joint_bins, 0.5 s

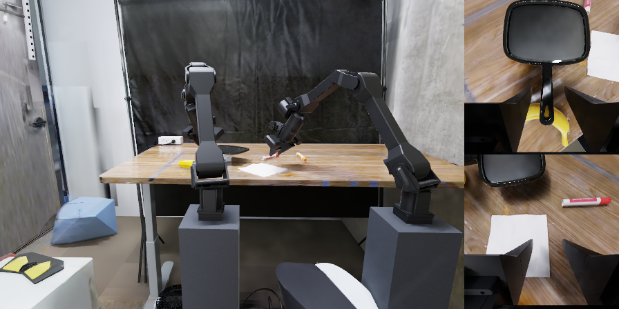R joints 28 127 98 -28 -9 -13, 472 35 61, 39 40 -83, 70 -72 -1, 49. L joints 16 121 97 -50 20 46, 465 320 85, 35 -26 -90, -55 -83 3, 54. Camera -634 166 301, 97 5 -22, 5 -100 -1

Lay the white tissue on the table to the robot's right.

128 130 126 131 128 128 148 127 131 126 133 128 127 161
